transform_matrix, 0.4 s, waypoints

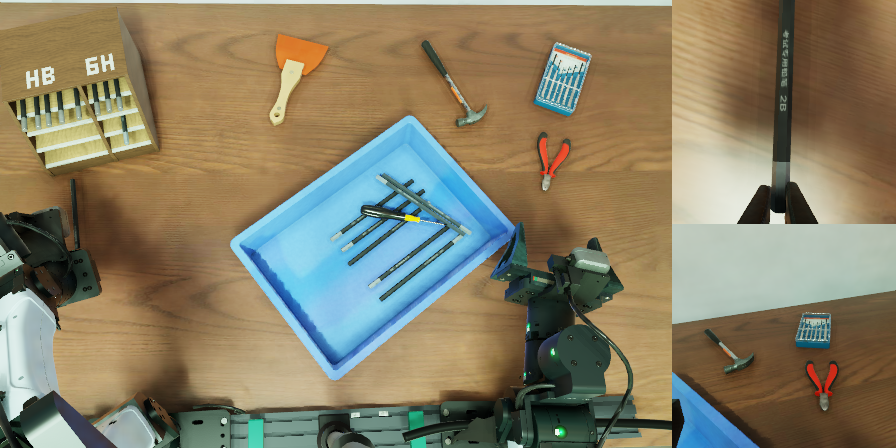R 236 -293 177, 97 -20 -13, -21 -97 -10, 99. L 236 375 67, 38 8 -92, 26 -97 2, 7. Camera 30 30 885, 32 -4 -95, -3 -100 3
right matrix: 0.102 -0.214 0.971 0.236 -0.121 -0.972 -0.202 -0.293 0.987 -0.097 -0.125 0.177; gripper: 0.099
left matrix: 0.889 0.257 0.380 0.236 0.244 -0.966 0.084 0.375 0.389 0.018 -0.921 0.067; gripper: 0.007

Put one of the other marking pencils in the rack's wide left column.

right matrix: 0.100 -0.214 0.972 0.236 -0.121 -0.972 -0.202 -0.293 0.988 -0.098 -0.123 0.177
left matrix: 0.866 0.248 0.434 0.249 0.222 -0.969 0.110 0.385 0.447 0.001 -0.894 0.086; gripper: 0.000
